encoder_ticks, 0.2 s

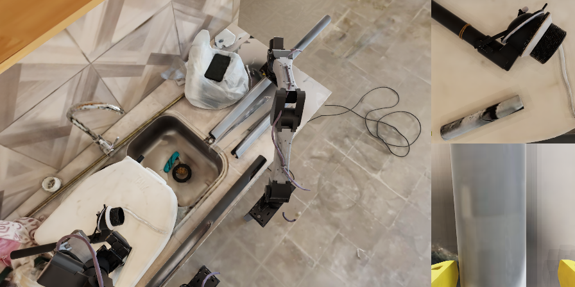R joints -49 146 130 -56 6 41, 353 -669 37, 11 -29 -95, -99 0 -12, 64. L joints 12 76 98 -85 6 12, 270 267 323, 47 -1 -88, -3 -100 -1, 94. Camera 69 30 1071, 23 -25 -94, -74 -67 0
1486,3712,3522,1409,2121,2510,64,2181,2915,3164,1085,2119,2185,94

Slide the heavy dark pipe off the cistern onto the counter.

1492,3618,3474,1378,2116,2517,71,2181,2915,3164,1085,2119,2185,94
